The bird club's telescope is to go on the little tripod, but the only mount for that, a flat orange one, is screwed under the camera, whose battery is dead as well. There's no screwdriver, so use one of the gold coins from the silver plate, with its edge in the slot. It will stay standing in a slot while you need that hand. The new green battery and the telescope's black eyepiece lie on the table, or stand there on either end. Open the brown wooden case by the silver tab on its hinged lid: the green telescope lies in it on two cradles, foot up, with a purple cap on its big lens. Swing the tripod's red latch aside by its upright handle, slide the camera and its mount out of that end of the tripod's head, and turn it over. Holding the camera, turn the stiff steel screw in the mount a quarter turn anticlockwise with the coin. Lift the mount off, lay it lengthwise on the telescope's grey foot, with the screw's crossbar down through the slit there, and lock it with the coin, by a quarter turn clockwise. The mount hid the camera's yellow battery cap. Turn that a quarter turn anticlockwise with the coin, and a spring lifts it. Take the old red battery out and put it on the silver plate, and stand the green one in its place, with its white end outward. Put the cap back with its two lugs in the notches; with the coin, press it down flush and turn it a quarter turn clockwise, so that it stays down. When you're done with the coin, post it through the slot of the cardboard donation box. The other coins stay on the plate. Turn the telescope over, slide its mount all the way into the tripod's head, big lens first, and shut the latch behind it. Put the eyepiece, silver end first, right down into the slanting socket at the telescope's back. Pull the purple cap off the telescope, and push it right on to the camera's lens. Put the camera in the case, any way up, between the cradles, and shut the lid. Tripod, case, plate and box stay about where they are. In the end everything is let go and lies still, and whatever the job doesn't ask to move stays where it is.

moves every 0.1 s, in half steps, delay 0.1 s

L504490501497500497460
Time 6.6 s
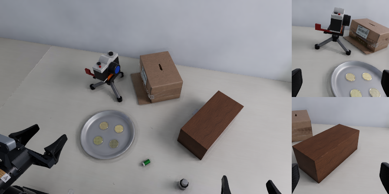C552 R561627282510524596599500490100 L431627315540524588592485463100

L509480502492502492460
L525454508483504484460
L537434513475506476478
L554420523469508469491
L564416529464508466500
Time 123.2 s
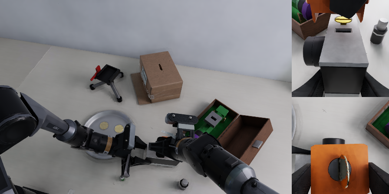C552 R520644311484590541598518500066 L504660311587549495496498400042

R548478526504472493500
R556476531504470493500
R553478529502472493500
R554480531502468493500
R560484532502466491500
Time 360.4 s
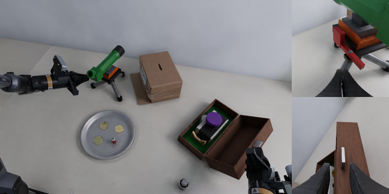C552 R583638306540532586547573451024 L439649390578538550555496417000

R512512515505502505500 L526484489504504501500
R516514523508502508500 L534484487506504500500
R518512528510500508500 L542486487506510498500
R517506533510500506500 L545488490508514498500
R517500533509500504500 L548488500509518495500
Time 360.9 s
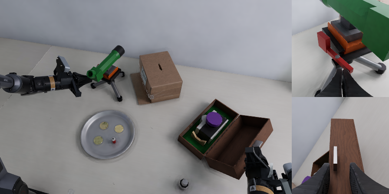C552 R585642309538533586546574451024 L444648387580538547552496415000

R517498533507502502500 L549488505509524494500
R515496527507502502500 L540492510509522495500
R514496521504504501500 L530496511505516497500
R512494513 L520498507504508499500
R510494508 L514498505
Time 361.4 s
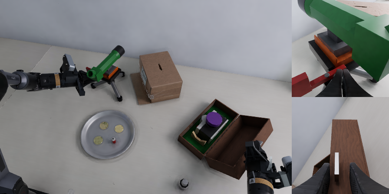C552 R587644314538532587545575453024 L450647388586533539542498409000

R507494504 L512498505
R507494504 L512498505
R507494504 L499496496502496499500
R507494504 L485492490502490499500
R507494504 L473490483502482499500
R507492504 L467484484504480501500
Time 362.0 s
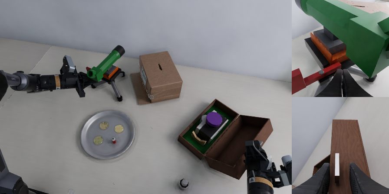C552 R587644314538532587545575453024 L450647386586533540543496410000

R507492504 L464484489505478503500
R507492504 L467486494505482503500
R507492504 L472488495505484503500
R507492504 L477490498505486503500
R507492502 L479490497505486503500
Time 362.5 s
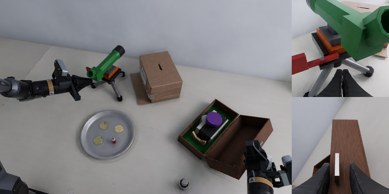C552 R587644314538532587545575453024 L444646381581532548552496415000

R507492504 L479492499503488503500
R507492504 L479492499503488503500
R507492504 L482492501503490503500
R507492504 L486494502505492503500
R507492502 L491494505505494505500
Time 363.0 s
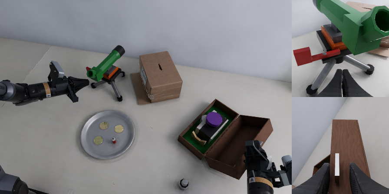C552 R587644314538532587545575453024 L442645380579532553557496418000

R507492502 L493494506503496505500
R507492504 L494494508503496503500
R507492504 L494494508
R507492502 L496496507
R507492502 L496496507
R507492504 L496496507
R507492504 L495496505
R507492502 L496496507
R507492502 L495496505
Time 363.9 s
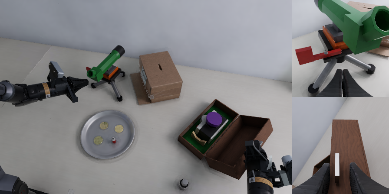C552 R587644314538532587545575453024 L441645380578532554558497418000

R507492504 L495496505
R507492502 L497496505
R507492502 L497496505
R507492504 L497496505
R507492504 L495496505
R507492502 L497496505
R507492502 L497496503
R507492504 L497496503
R507492504 L497496503
R507492502 L499498502
R507492502 L499498502
R507492504 L499498502
R507492504 L499498502
R507492502 L497498503
R507492502
R507492504
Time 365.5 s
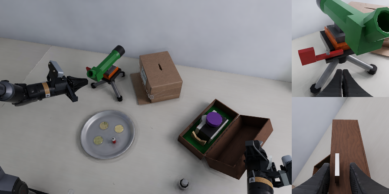C552 R587644314538532587545575453024 L441644380577533555559498419000

R507492504
R502488506503500497494
R498484509500498492494
R494476516495492481494
R489468520490490472500
R485464523488486464500
R482462526487484460500
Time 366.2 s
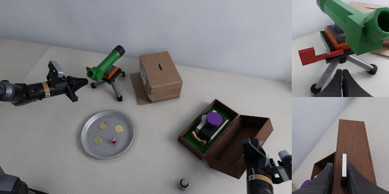C552 R585642316537532587556568452016 L441644380577533555559498419000

R481460530489480457504
R478458533491478459500
R476460533491476459506
R474460534491476459500
R471462537491474459500
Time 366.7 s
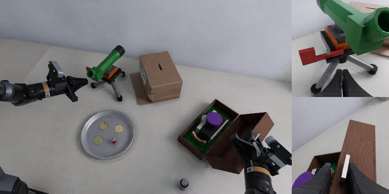C552 R581638320533532589578544455022 L441644380577533555559498419000

R469464537492472461500
R467468538490470461500
R465470538488470462500
R465474538484468463506
R465478538482468465506
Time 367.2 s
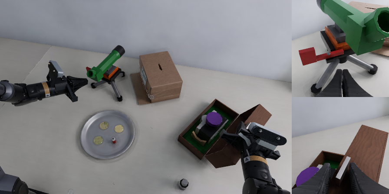C552 R576634326523533591594518470025 L441644380577533555559498419000

R466482536479468468507
R466486536477470469500
R468490534476470471500
R466492534474470472500
R466496534470472473500
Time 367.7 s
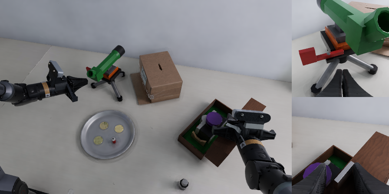C552 R570633333511544589599494490033 L441644380577533555559498419000

R464500536468474473500
R466506536466478474500
R466510534464480472500
R465516532464484472500
R467518532463490471500
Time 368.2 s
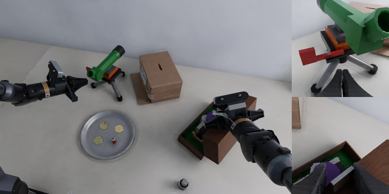C552 R563635339506563578596475513033 L441644380577533555559498419000

R470520529463496471500
R472524528463498471500
R476526525465502470500
R478528525465502468500
R479530522464504466500
